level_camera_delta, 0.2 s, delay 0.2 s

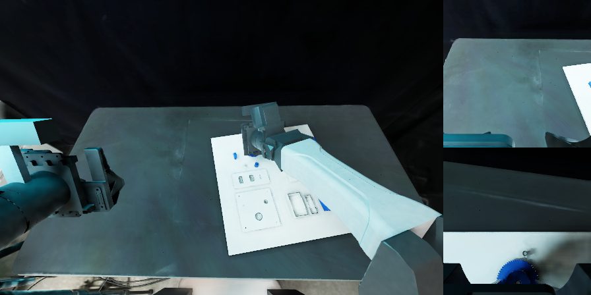R 100 520 306, -9 75 65, 99 -1 15, 45. L -243 319 108, -1 67 75, 100 1 1, 74. Camera 552, -2 86 51, 100 2 0

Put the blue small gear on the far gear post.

R511426511512500504499 L500500500
